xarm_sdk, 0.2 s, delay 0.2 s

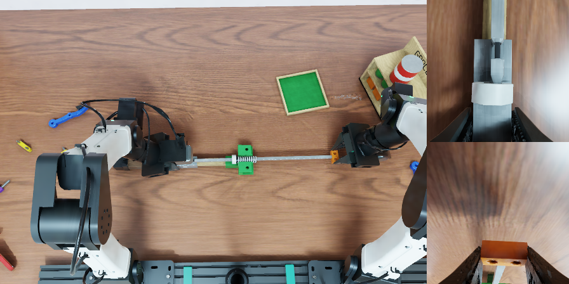R 285 -246 43, -3 45 -89, -99 -11 -2, 32. L 279 163 16, 1 -50 -87, -100 -2 0, 24. Camera 22 31 905, 33 3 -94, 0 -100 -4
right.set_servo_cartesian([285.4, -245.8, 43.1, -178.8, 26.7, -82.9])
right.set_gripper_position(285)
left.set_servo_cartesian([279.0, 163.0, 16.0, 179.9, -29.8, -88.6])
left.set_gripper_position(216)

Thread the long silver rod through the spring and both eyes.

right.set_servo_cartesian([283.7, -238.5, 44.3, -178.8, 26.7, -83.0])
right.set_gripper_position(0)
left.set_servo_cartesian([279.0, 163.2, 16.0, 179.9, -29.8, -88.6])
left.set_gripper_position(0)
